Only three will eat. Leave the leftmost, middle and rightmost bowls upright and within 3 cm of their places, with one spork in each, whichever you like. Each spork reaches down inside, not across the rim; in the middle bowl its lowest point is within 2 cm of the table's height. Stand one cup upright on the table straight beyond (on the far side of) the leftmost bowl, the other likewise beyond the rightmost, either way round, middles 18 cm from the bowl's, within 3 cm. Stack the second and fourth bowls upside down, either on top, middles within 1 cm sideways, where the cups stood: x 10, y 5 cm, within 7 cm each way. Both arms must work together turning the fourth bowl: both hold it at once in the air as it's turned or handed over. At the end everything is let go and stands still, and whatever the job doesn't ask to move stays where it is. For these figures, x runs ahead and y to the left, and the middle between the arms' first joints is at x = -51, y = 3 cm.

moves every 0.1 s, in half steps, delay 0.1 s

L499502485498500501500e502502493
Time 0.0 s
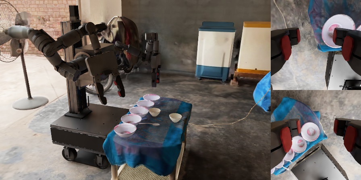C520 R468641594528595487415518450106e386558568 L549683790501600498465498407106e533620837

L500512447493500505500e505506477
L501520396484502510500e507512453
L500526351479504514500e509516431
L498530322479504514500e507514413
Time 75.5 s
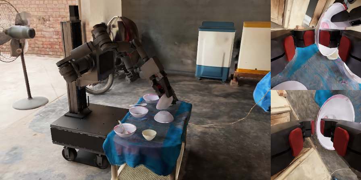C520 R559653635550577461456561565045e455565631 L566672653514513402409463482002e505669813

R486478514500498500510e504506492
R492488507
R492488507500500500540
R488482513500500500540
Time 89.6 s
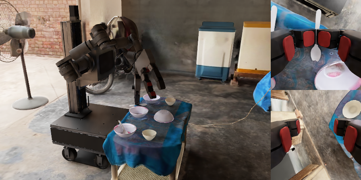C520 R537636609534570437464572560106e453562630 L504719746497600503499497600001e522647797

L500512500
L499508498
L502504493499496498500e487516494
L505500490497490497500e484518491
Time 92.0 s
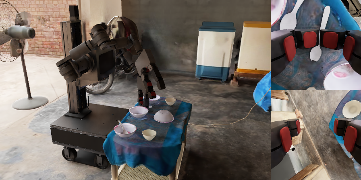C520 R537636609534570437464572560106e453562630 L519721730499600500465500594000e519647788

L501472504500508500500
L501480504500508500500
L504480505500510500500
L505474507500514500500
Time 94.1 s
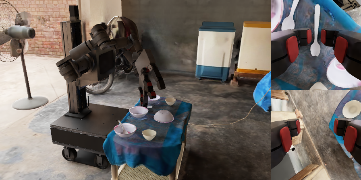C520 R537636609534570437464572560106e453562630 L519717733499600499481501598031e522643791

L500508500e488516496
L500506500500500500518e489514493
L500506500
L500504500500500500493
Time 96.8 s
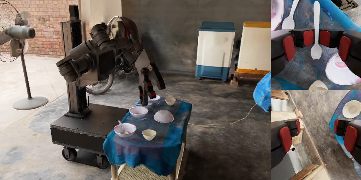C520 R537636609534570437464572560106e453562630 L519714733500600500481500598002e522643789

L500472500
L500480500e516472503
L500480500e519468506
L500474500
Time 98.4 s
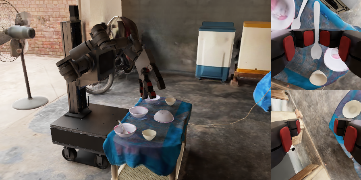C520 R537636609534570437464572560106e453562630 L519699733500600499481501598002e527629788

hold
L506502511501498504498e503500509
L513504538503494514498e512504534
L522504569503488527498e519508565
L528500590499484534498e522508592
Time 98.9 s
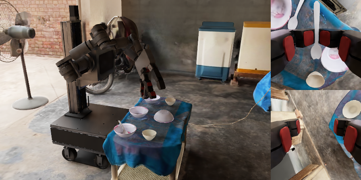C520 R537636609534570437464572560106e453562630 L521700738493600500478498597002e529629793

L525488595493480539498e519508606
L522476586484480538498e513504608
L521466571478482533498e506502600
L518466551479486524498e500498578
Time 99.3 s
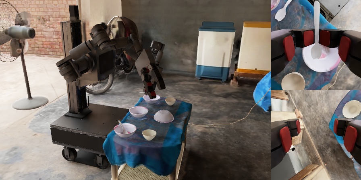C520 R537636609534570437464572560106e453562630 L527696756468594490466498594002e532630813

L513476529486492514498e500496549
L504488511493498505498e500498519
hold
hold
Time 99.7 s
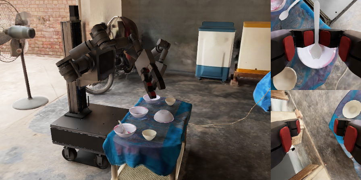C520 R537636609534570437464572560106e453562630 L529692762460590480461503592002e532630823

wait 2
L502512499
L502524499
L500522500
L501522502e501496521
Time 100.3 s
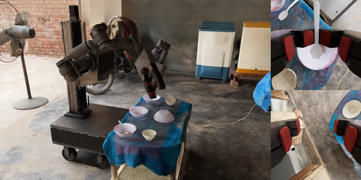C520 R537636609534570437464572560106e453562630 L529695761460589480461503592002e532632823

L503526501e501496525
L501520502
L501522502502500499498
L501526502
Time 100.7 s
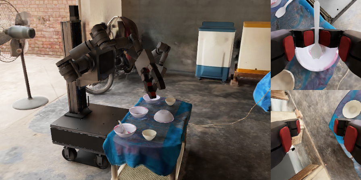C520 R537636609534570437464572560106e453562630 L529699762460590480461503592002e531632826

L503522501
L502522499
L500526500
L501520502e496506512
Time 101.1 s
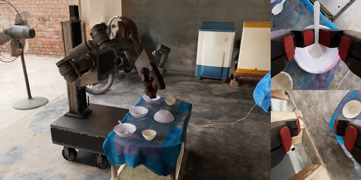C520 R537636609534570437464572560106e453562630 L529704762460590481461503592002e531634827

L501514502e498502511
L501512502
L502506499499498498523
L503498501499500498523
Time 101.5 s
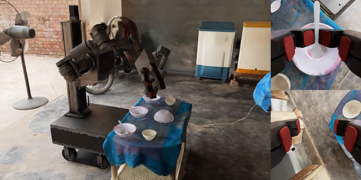C520 R537636609534570437464572560106e453562630 L530707762461590481461503592002e530635828

L505488502500500500532
L508482504500500500505
L510478503500500500522
L510476505500500500540
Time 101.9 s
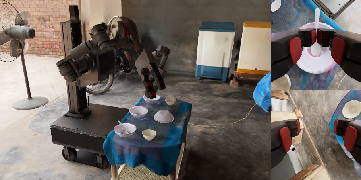C520 R537636609534570437464572560106e453562630 L531705763461590481461502592034e531634828

L510476505500500500540
L510476505500500500540
L510474505500500500526
L510474505500500500522
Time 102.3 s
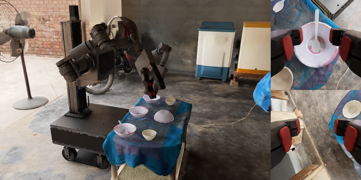C520 R537636609534570437464572560106e453562630 L533700764461590481461502592096e532630828

L507484502500500500510
L503482501
L500476500
L500482500
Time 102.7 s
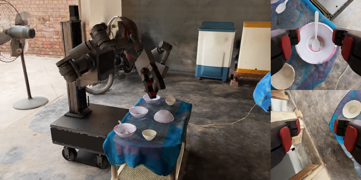C520 R537636609534570437464572560106e453562630 L534696765461590481461502592106e533627827

L500480500
L501474502e506476504
L500480500e505478507
L500482500
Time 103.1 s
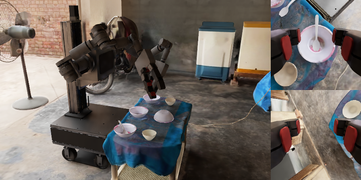C520 R537636609534570437464572560106e453562630 L534691764461590481462503592106e534624827

L500476500
L500480500
L500480500
L500476500
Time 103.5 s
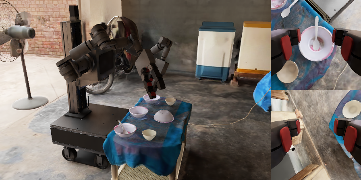C520 R537636609534570437464572560106e453562630 L534688765461590481461503592106e535621827

L500480500
L500492500
hold
hold
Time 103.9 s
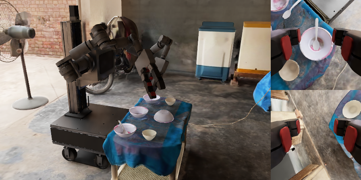C520 R537636609534570437464572560106e453562630 L534685765461590481461503592106e535619825

hold
L495504491499508498500e502502487
L477518470502528493500e502506457
L456532443501554485500e500510417
L441536419497576480500e494514388
L432534405496588476500e485510367
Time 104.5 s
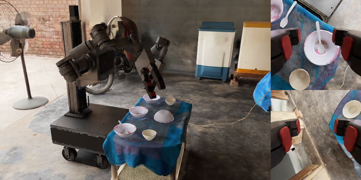C520 R537636609534570437464572560106e453562630 L528689756464593492488504599106e535620814

L428524400493590475500e473506365
L432512403492584477500e465502379
L443504418493568479500e465496402
L465500449493542487500e477496440
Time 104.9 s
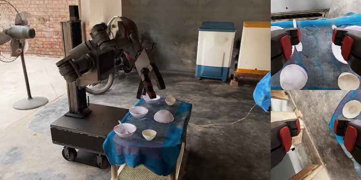C520 R537636609534570437464572560106e453562630 L514693737480598505549506587106e530621790

L486498479498516494500e490500478
hold
hold
hold
